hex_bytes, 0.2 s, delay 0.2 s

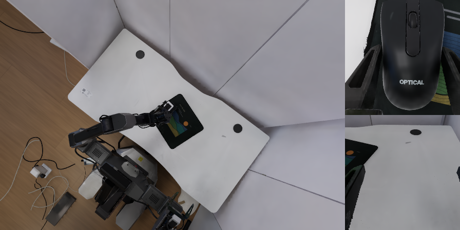R 64 1136 -324, 60 12 79, 80 0 -60, 92. L -24 1318 165, 44 79 43, 70 0 -71, 57. Camera 1369, 0 99 10, 100 0 0

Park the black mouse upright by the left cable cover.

80080080080080080000086C6DA84480580A7E3D49
